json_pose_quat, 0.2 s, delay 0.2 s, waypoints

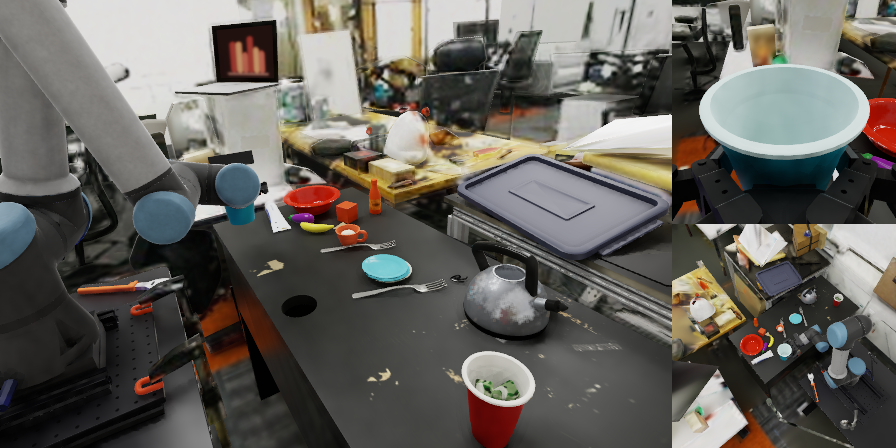R 403 255 150, 18 91 -38, 98 -19 0, 80. Camera 206 -642 462, 42 80 -43, 87 -49 -9
{"arm": {"position": [0.403, 0.255, 0.150], "rotation": [0.355, -0.640, -0.528, -0.430], "gripper": 0.080}}

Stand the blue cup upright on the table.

{"arm": {"position": [0.507, 0.092, 0.137], "rotation": [0.267, -0.730, -0.399, -0.486]}}
